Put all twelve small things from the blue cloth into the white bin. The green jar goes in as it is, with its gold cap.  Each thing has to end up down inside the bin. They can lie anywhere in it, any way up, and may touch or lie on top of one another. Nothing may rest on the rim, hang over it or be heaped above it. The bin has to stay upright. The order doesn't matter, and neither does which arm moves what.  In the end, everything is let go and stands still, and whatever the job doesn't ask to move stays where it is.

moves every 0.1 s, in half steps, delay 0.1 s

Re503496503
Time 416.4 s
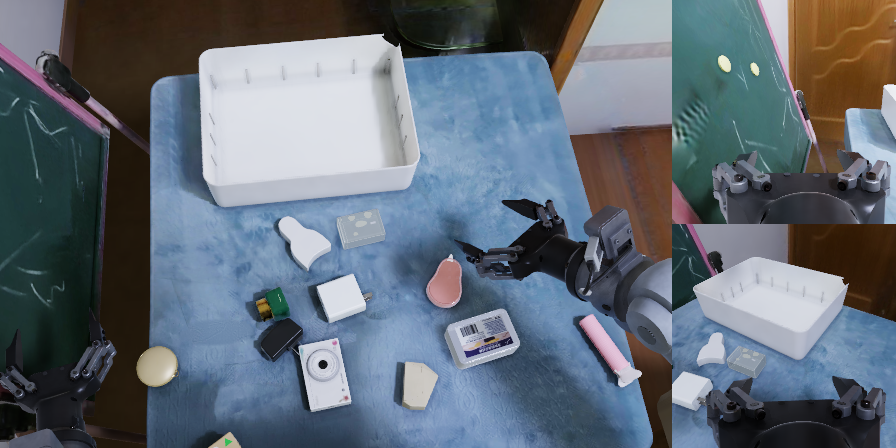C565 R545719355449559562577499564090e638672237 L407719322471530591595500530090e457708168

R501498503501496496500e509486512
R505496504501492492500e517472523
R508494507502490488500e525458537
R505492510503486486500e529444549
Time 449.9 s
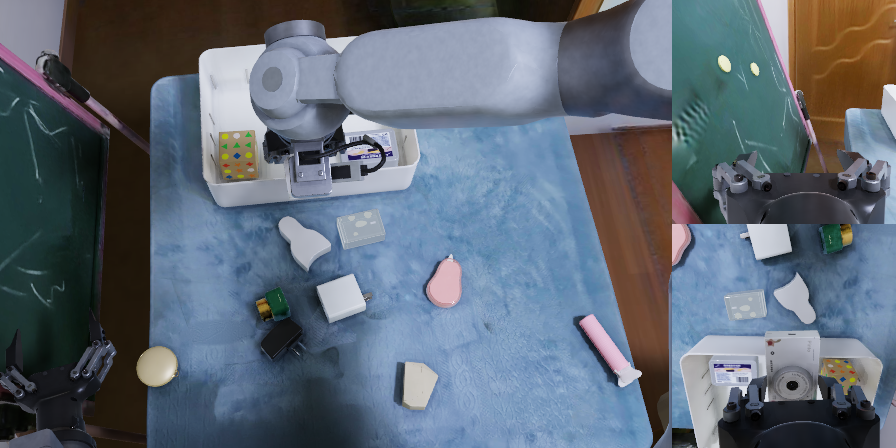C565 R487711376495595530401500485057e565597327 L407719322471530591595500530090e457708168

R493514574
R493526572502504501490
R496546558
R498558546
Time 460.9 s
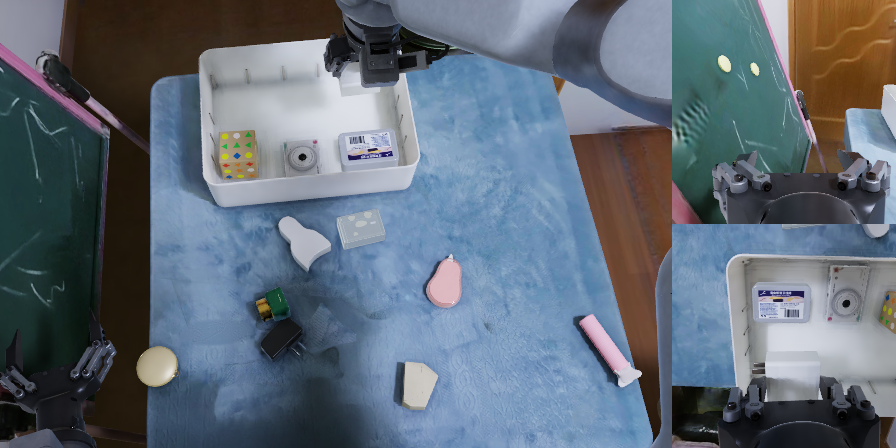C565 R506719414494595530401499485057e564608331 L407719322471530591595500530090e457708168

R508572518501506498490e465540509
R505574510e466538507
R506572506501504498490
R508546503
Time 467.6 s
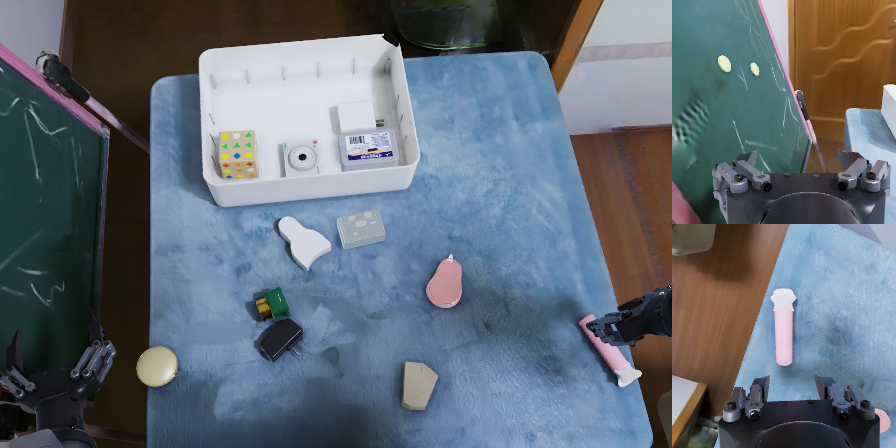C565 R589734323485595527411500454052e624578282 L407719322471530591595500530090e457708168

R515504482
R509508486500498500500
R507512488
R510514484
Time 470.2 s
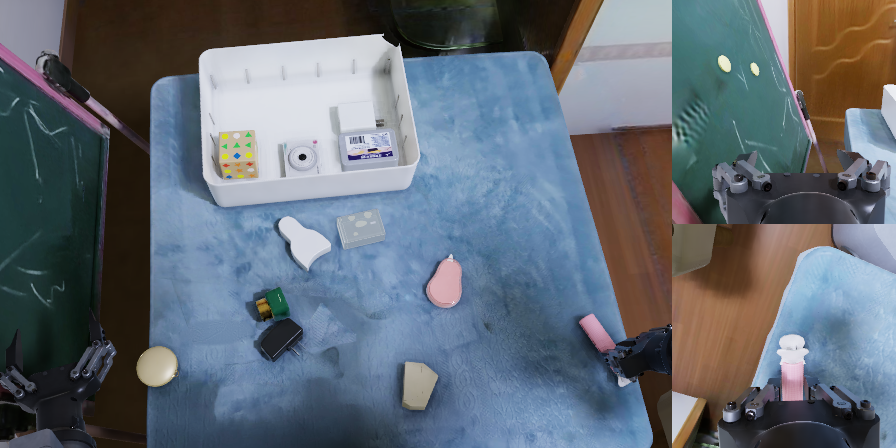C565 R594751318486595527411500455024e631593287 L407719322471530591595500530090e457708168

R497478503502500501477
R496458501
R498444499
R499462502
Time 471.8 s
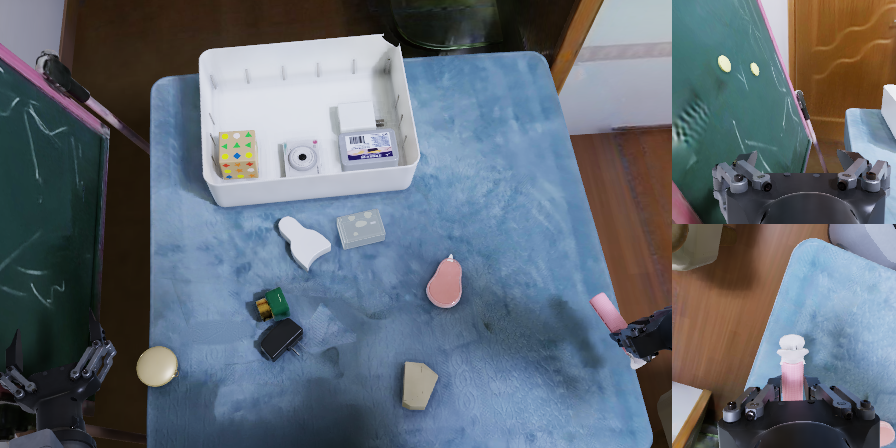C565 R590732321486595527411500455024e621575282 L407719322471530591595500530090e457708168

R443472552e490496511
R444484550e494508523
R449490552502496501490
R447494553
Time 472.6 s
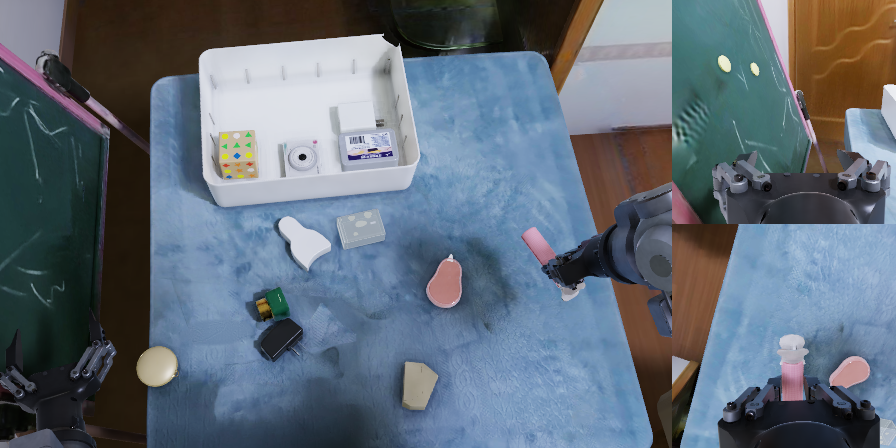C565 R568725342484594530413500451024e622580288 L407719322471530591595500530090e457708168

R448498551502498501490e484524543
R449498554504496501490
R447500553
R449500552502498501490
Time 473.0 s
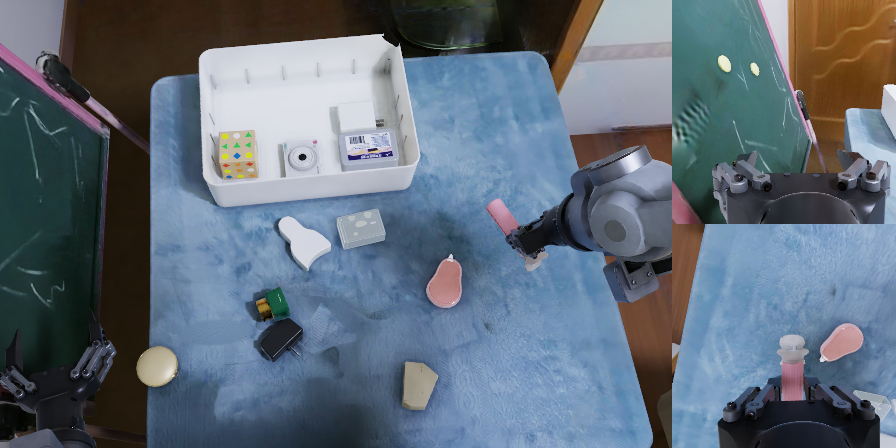C565 R557724352482593531413500450024e620586296 L407719322471530591595500530090e457708168

R449498554
R449498552503496499490
R449498554
R449498552502498501490
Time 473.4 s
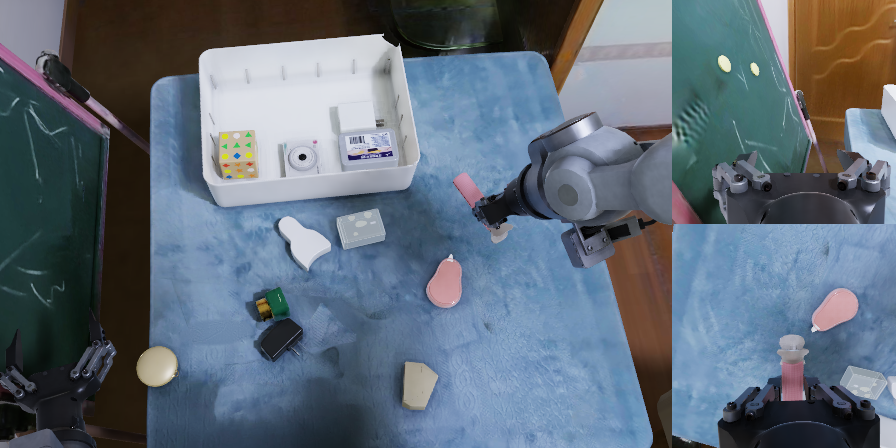C565 R545724363481593532414501448024e611588306 L407719322471530591595500530090e457708168

R449498554504498501490
R449500552e442498537
R447498553504496501490e438498535
R448498556
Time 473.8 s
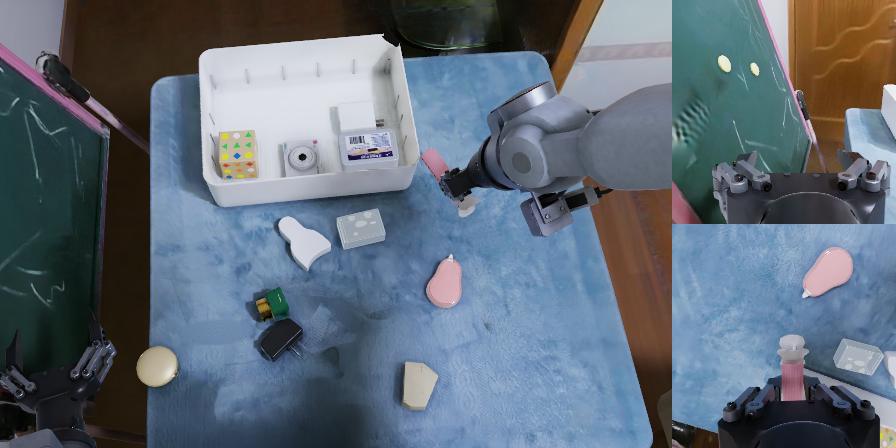C565 R534723373480592534416501447024e600588313 L407719322471530591595500530090e457708168

R451498555
R449498554502498501490
R448498556
R451500553504498499490
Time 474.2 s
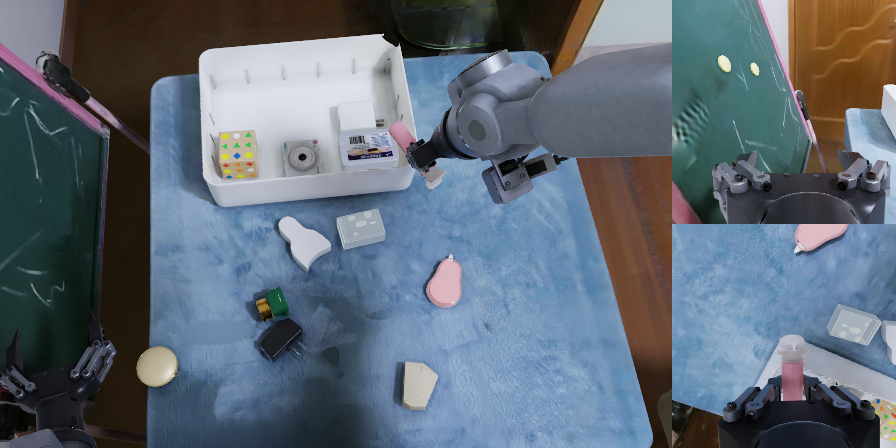C565 R524723384479591534416501446024e589589319 L407719322471530591595500530090e457708168

R449498554
R448498551502498501490
R446498555
R448498556504498501490
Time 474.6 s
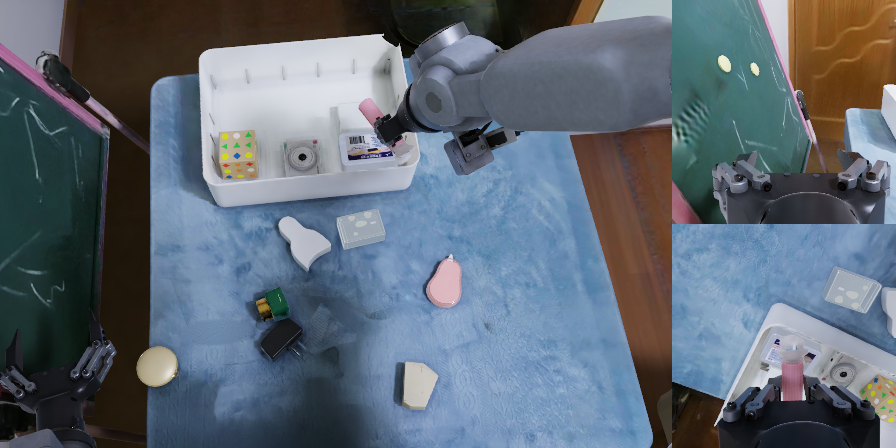C565 R514722392478591536417502444024e580592323 L407719322471530591595500530090e457708168

R448498556
R451502553
R449504554502498501490
R449512554
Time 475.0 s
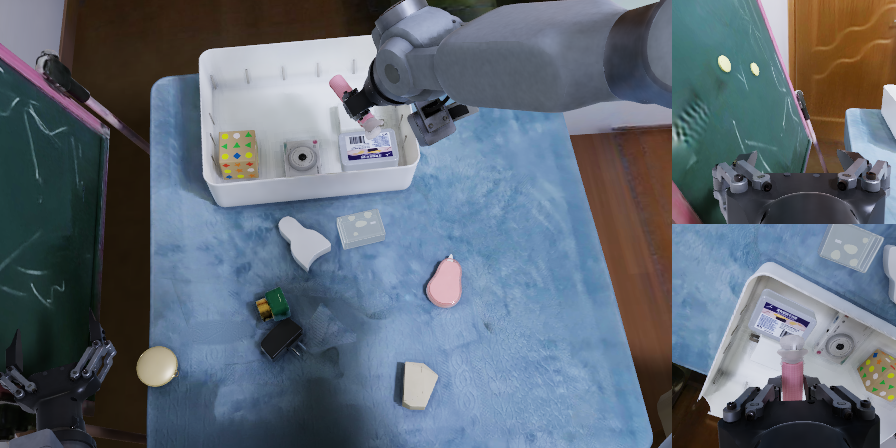C565 R504722403477590537418502443024e570596326 L407719322471530591595500530090e457708168

R451518553504498501490
R455530550
R460540545
R468552537503498499490
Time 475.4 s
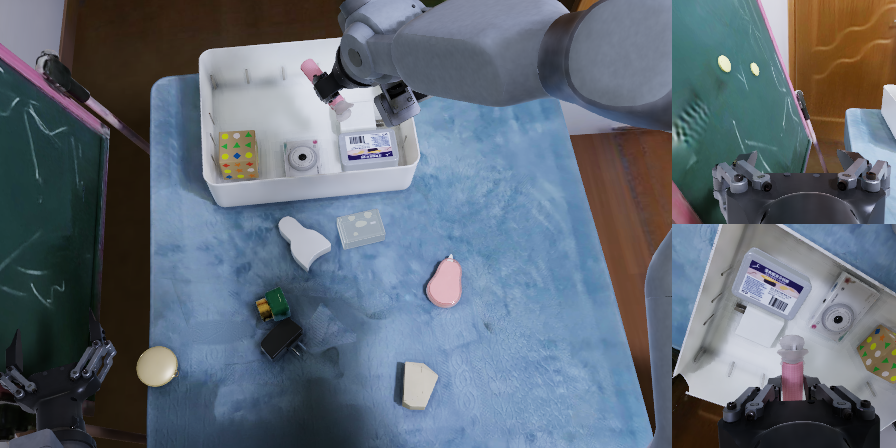C565 R492728413476589538419502442024e559606330 L407719322471530591595500530090e457708168

R474556531
R489540519
R496534511
R497534509502500501490
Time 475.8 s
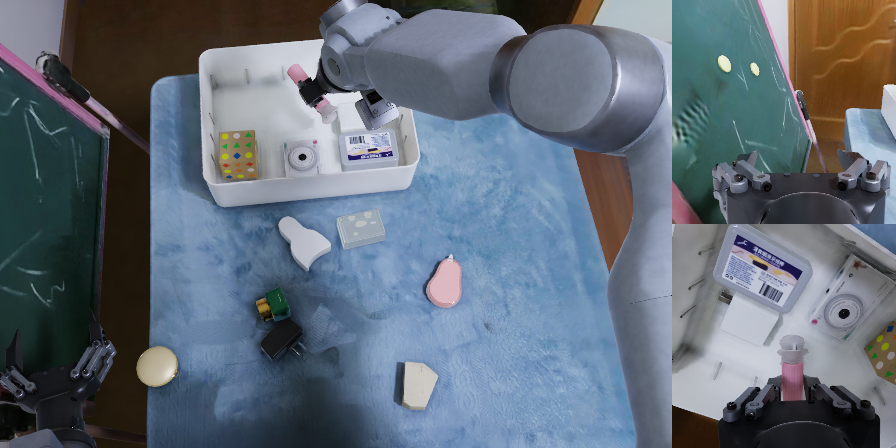C565 R489736418475589539419503441024e552615331 L407719322471530591595500530090e457708168

R497532503
R499528502
R501522504
R500526500
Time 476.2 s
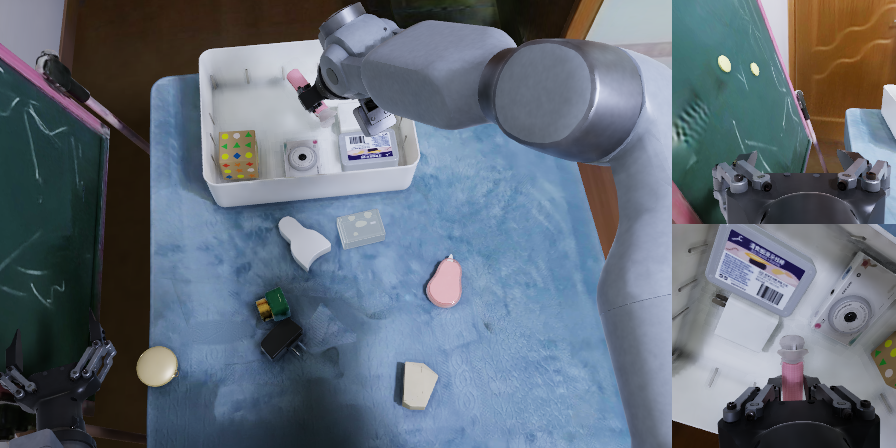C565 R488741418475589539419503441024e551619332 L407719322471530591595500530090e457708168

R500522500
R499518502
R501516503
R502516501e508520503
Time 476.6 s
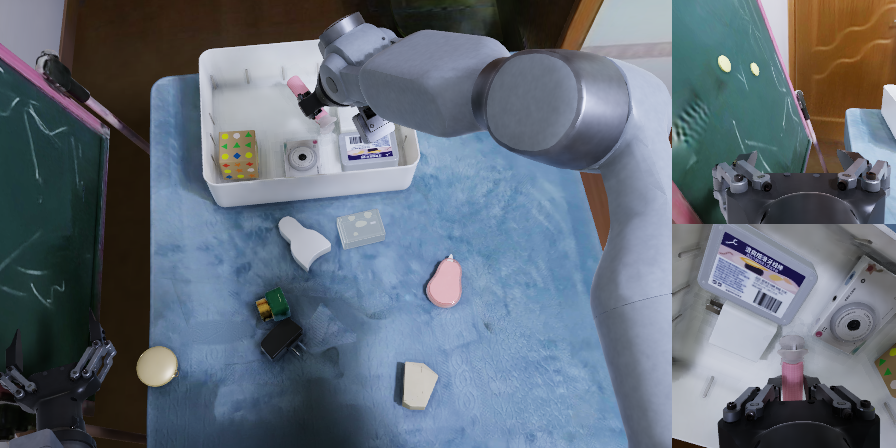C565 R488745418475589539419503441024e550622332 L407719322471530591595500530090e457708168

R502518501e508520503
R503514499499500502516
R504506501500500500516
R504502501500500500514
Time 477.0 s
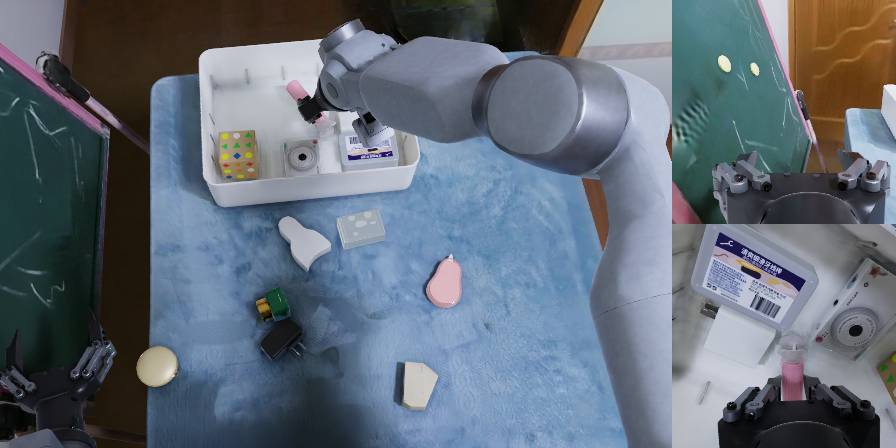C565 R488747418474588539420503441035e550624332 L407719322471530591595500530090e457708168

R504502501500500500505
hold
R504502501
hold
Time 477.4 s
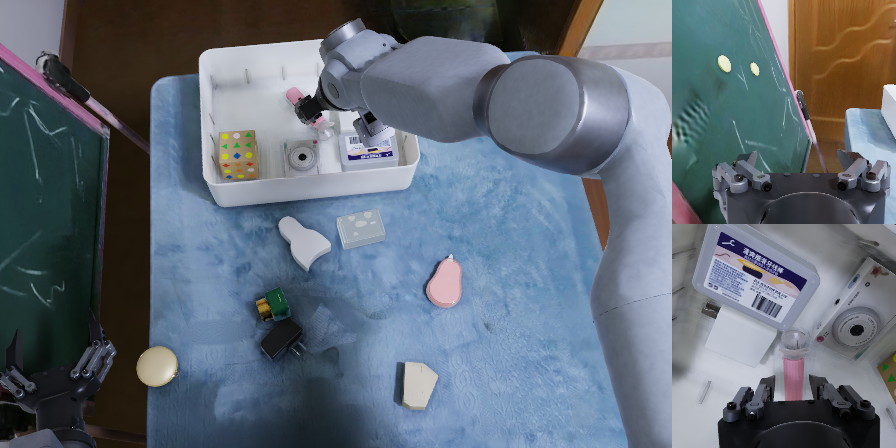C565 R488747418474588539420503441039e551624332 L407719322471530591595500530090e457708168

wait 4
R506480489
R512458479
R519426464498506499500
R523414449494512498500
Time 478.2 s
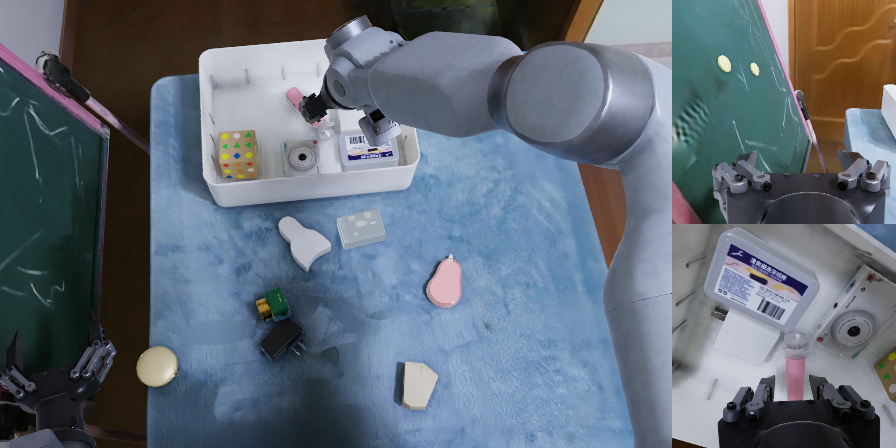C565 R491742416475589539419503442039e555618332 L407719322471530591595500530090e457708168

R524416426492516499500
R525424411490516499500
R523450413490514499500
R517468423494512500500
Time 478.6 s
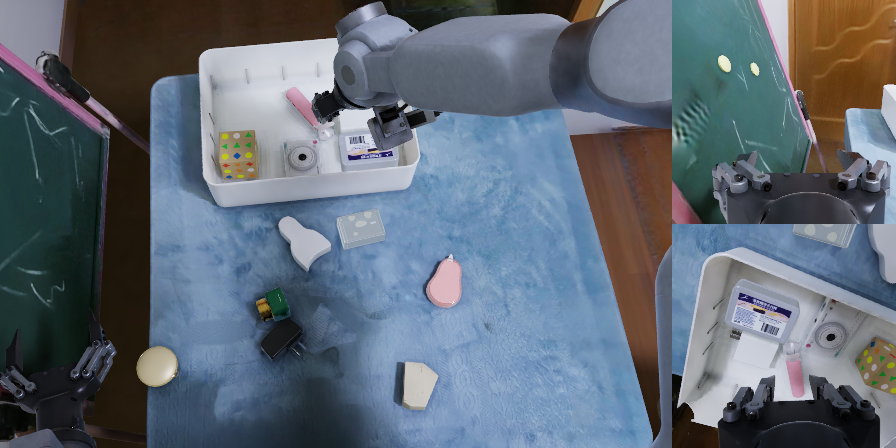C565 R498725401482591537412501453039e566601329 L407719322471530591595500530090e457708168

R518488426494510500516
R518494426494510498516
R517500428494512498525
R516506427492512499517
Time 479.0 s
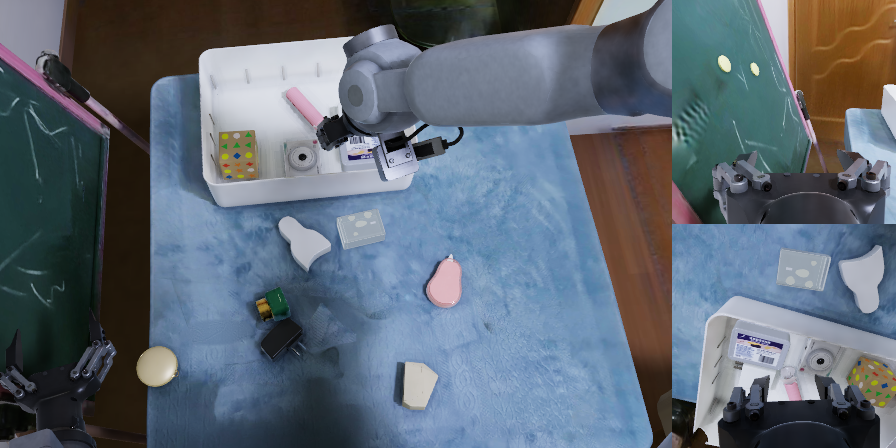C565 R501724388485592535408501460055e571596326 L407719322471530591595500530090e457708168

R517514430492512499524
R516516431494512498517e502486494
R516524431494510498511e497492497
R519530437494508498500
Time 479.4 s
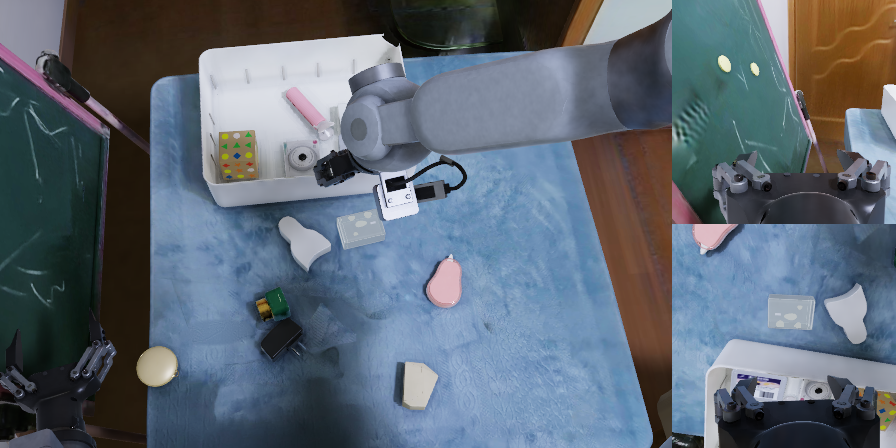C565 R504727374489594532405499470082e573594325 L407719322471530591595500530090e457708168

R515524459496506499500
R513528471497506497500
R511532476497506497500
R509530476
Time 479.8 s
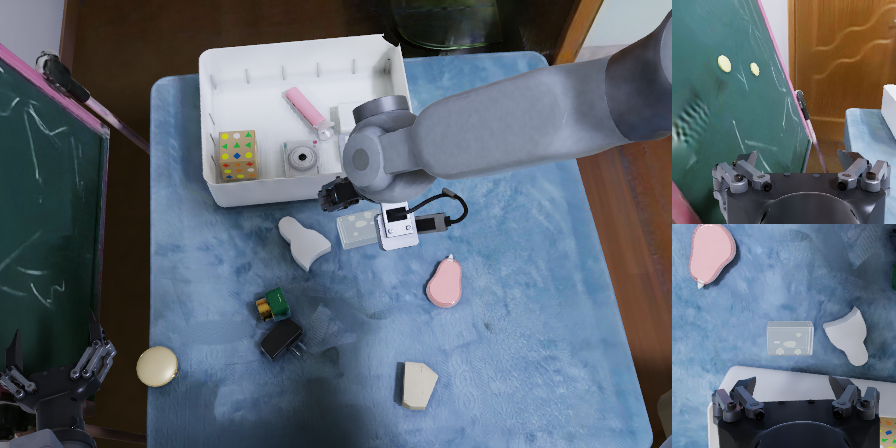C565 R507732367491595531403500474082e572595326 L407719322471530591595500530090e457708168

R505526485498502499500
R505526491
R505526493
R505520498499502497500
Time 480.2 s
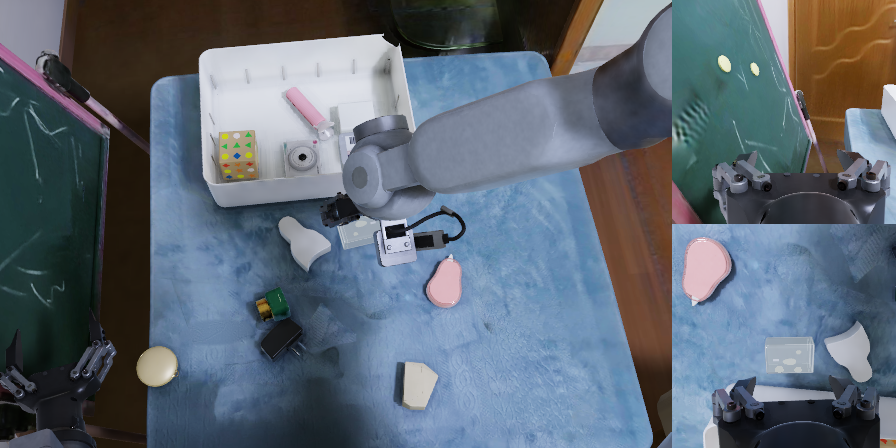C565 R507737365491595530403499475082e571598327 L407719322471530591595500530090e457708168

R503516499
R503516499
R503516497
R501516496
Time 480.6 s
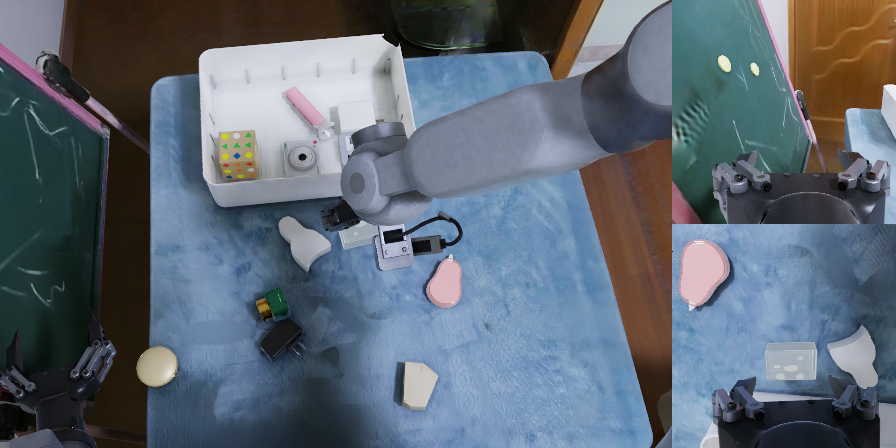C565 R507740365492595530403500476082e570600328 L407719322471530591595500530090e457708168

R503510499
R503504499
hold
hold
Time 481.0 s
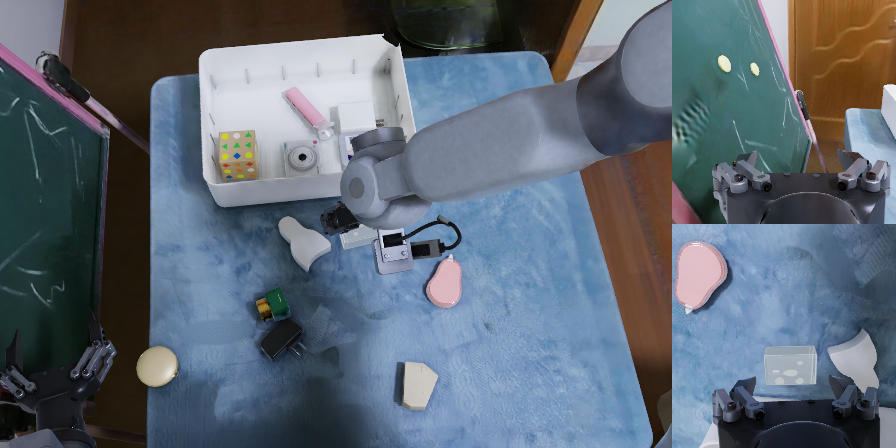C565 R507741365493595530403500476082e569602329 L407719322471530591595500530090e457708168

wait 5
R499516504
R497532508
R499540510
R500538513
R500530511500500500494
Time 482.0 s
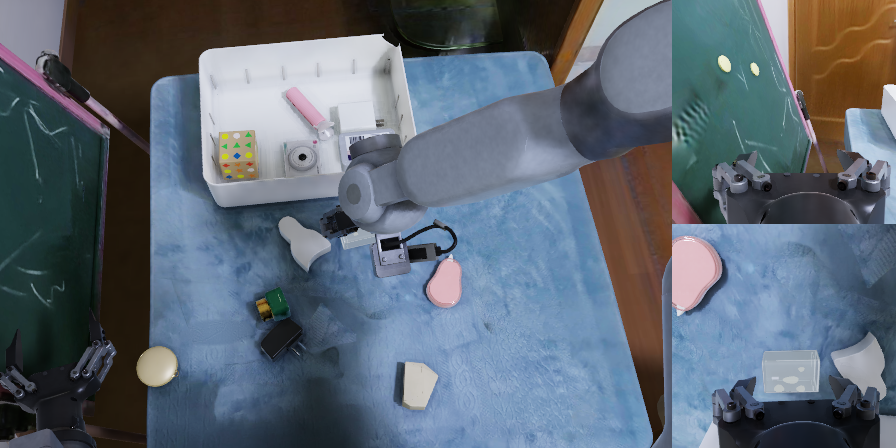C565 R507748366493595530403500476082e566605330 L407719322471530591595500530090e457708168

R501522509500500500494
R500510506500500500460
R499504502500500500460
R500500500500500500460
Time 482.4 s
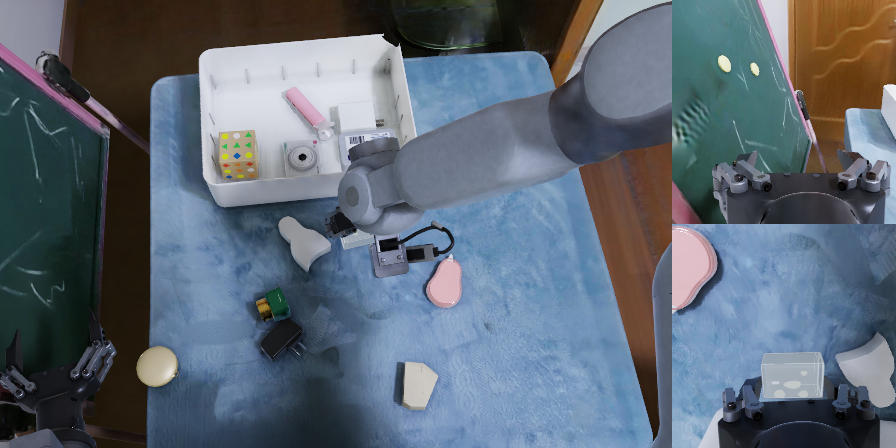C565 R507750367493595530403500476064e565607330 L407719322471530591595500530090e457708168

R500500500500500500460
R500490500500500500460
R500480500500500500460
R500458500
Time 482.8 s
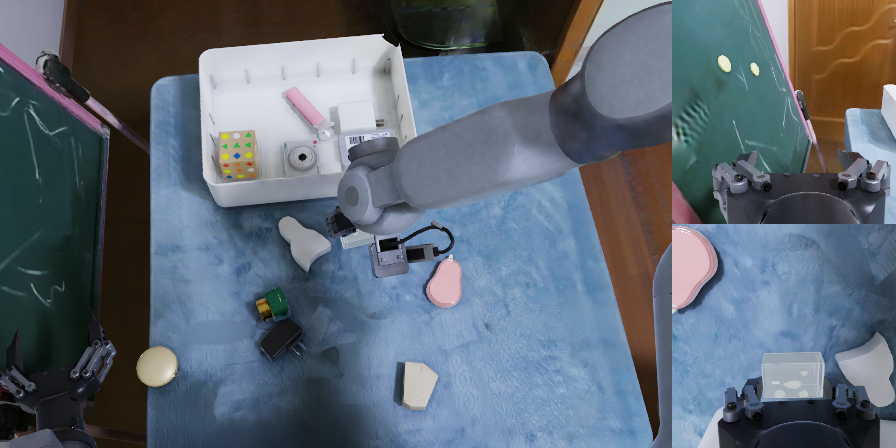C565 R507749367493595530403500476064e566607330 L407719322471530591595500530090e457708168

R500442500
R497460501
R494484500
R499500496
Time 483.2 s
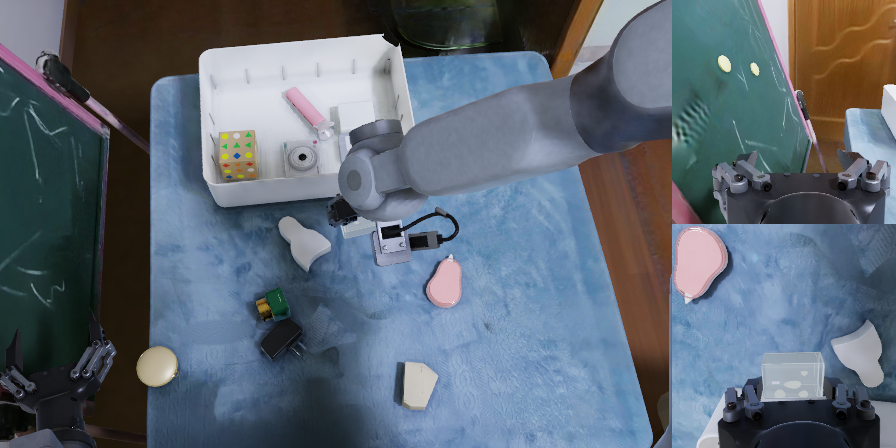C565 R507742368493595530403500476064e568601329 L407719322471530591595500530090e457708168

R499500497
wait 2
R498472499
R500446500
R494416523503502503490
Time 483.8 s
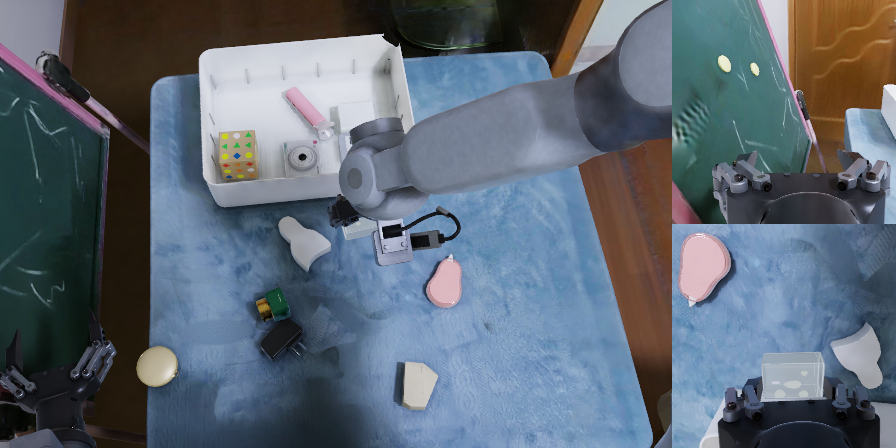C565 R507737367493595529403501476064e570599327 L407719322471530591595500530090e457708168

R495404538505504504490
R494424557507504505490
R493450568505504504490
R497478573505504504490
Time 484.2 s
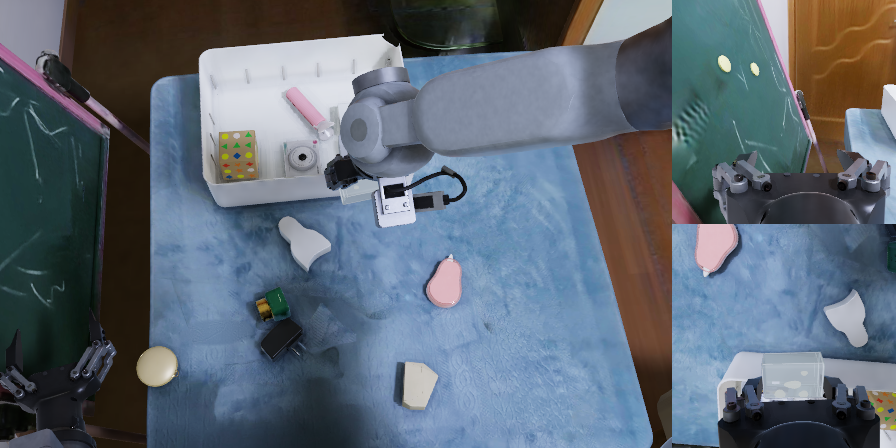C565 R507723376492595532402499478064e573593325 L407719322471530591595500530090e457708168

R494486581507504505490
R496502575506504502490
R496506577506504502490
R494512576506504502490
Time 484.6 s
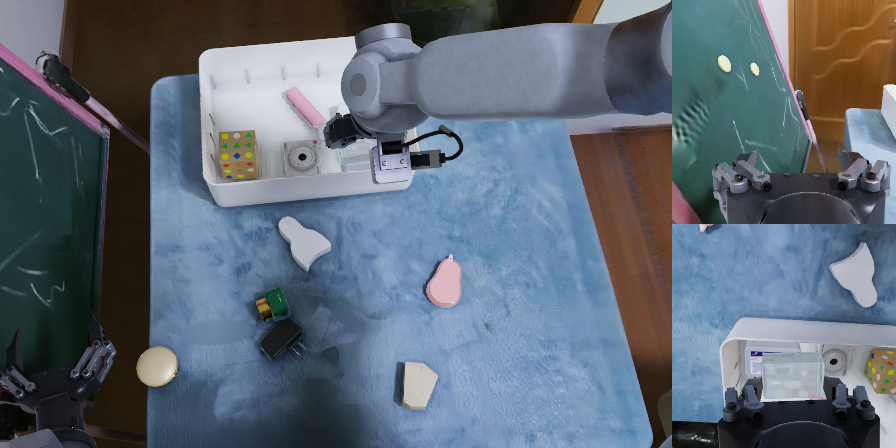C565 R506722389491593535402498480064e572595326 L407719322471530591595500530090e457708168

R498514578506506502490
R496516575506504502490
R496514575506504502490
R496518575506504502490
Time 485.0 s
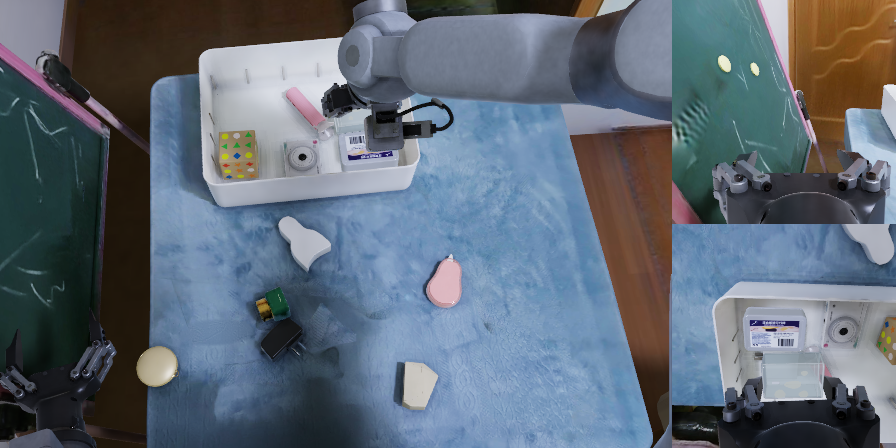C565 R505725404490592538402497483064e567601329 L407719322471530591595500530090e457708168

R496520575506504502490
R499524574506504502490e460542511
R498526571506504502490
R501534568504506501490
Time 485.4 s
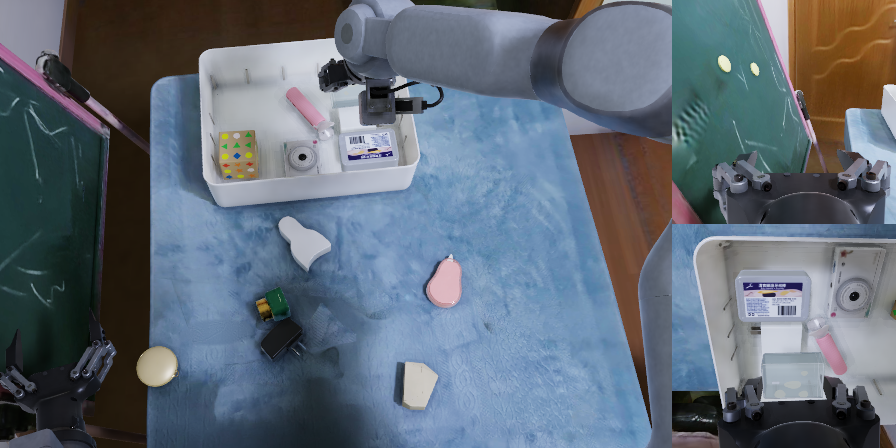C565 R504729418489590541401495485064e560610331 L407719322471530591595500530090e457708168

R503540563504506501490
R501526539
R499526527
R497530526504500501490
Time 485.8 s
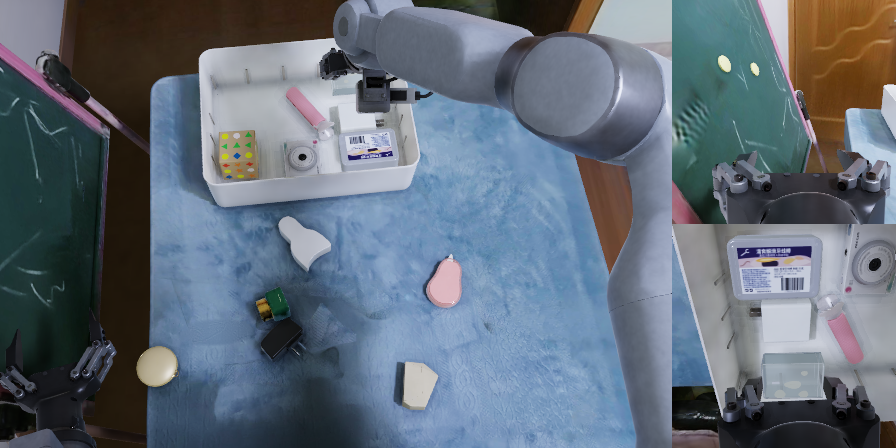C565 R504736428490589543401495488064e554620332 L407719322471530591595500530090e457708168

R500528519
R500524511
R499520508
R499524504
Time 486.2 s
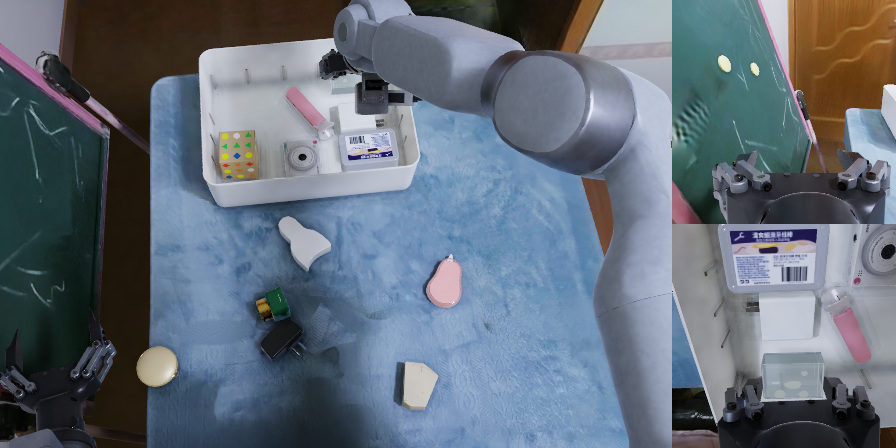C565 R504741430489589545401494488064e552625332 L407719322471530591595500530090e457708168

R501520504
R499516504500502500490
R499514502
R497514501
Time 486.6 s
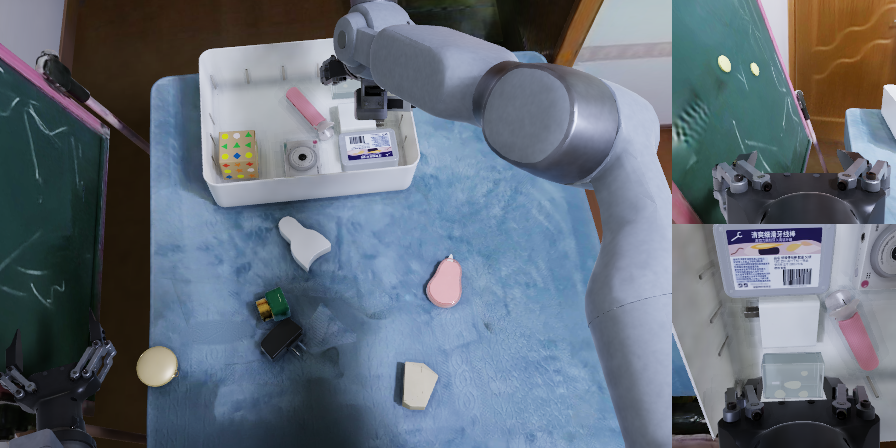C565 R504745431490589545401494488064e550629332 L407719322471530591595500530090e457708168

R497514503
R497510501502500501516
R497504501502500501516
R498502499500500500514
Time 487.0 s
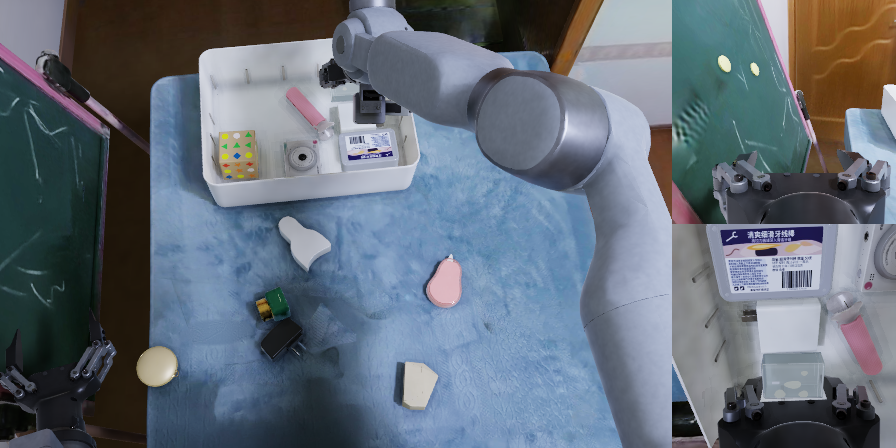C565 R504747431490589545401494489070e549631332 L407719322471530591595500530090e457708168

R499500502500500500505
hold
hold
hold
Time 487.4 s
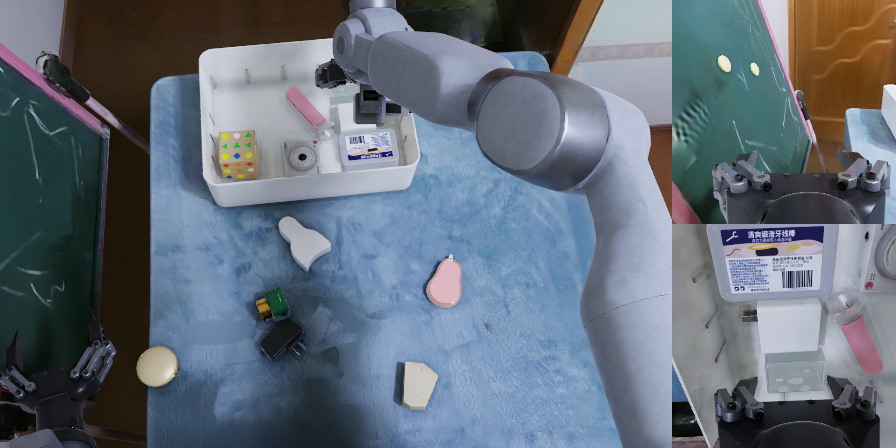C565 R504747431490589545401494489079e550630332 L407719322471530591595500530090e457708168

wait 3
R502476488
R504454476
R508420460500498500500
R508406441496494499500
R501408422494492498500
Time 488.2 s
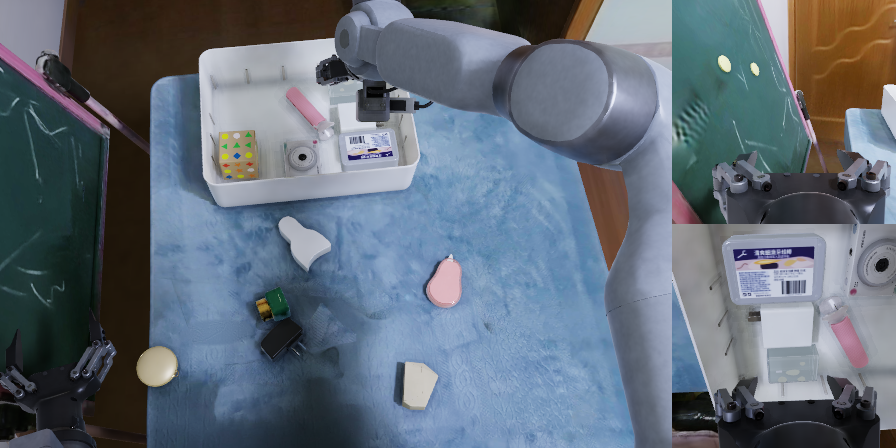C565 R505734424489589544401494488079e557616332 L407719322471530591595500530090e457708168

R493418408496492499500
R486448408496492499500
R486468421495494496500
R487486425495494496500
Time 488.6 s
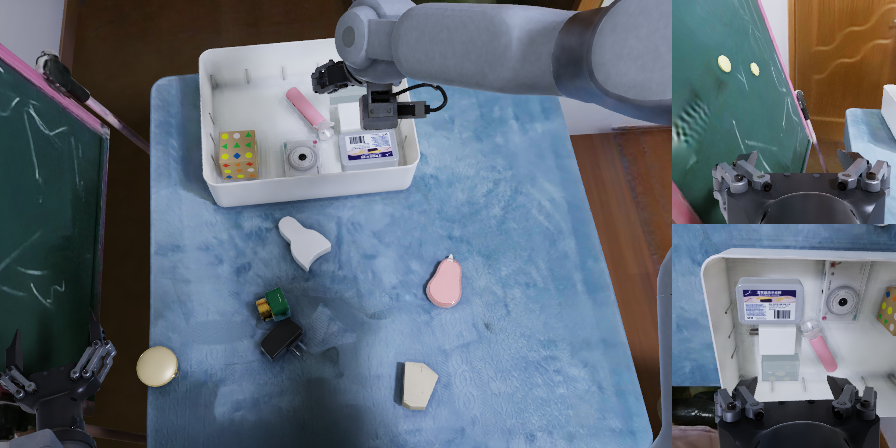C565 R503722409489590542402495483079e564601329 L407719322471530591595500530090e457708168

R483490430496494499500
R481500427496494499495
R477502428496496499495
R474508429496496499494
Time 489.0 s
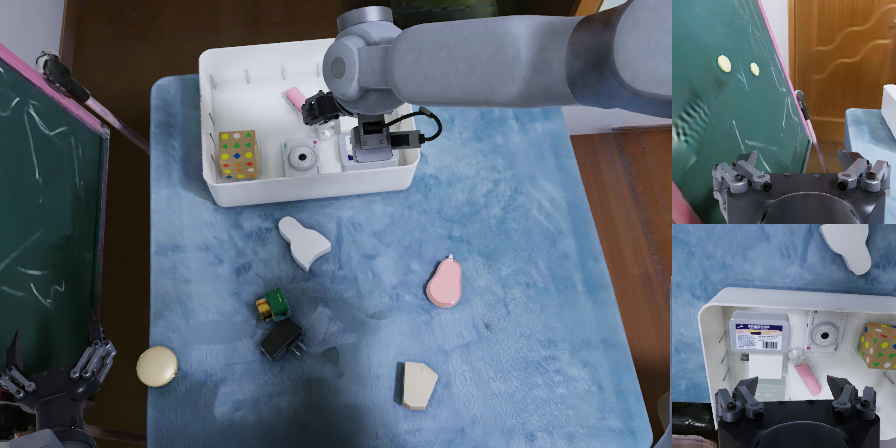C565 R499721394489592539402497480076e565596327 L407719322471530591595500530090e457708168

R472510430496494499500
R474512429497494497495e479484493
R473510429499494497500e477484494
R476512430497494497495
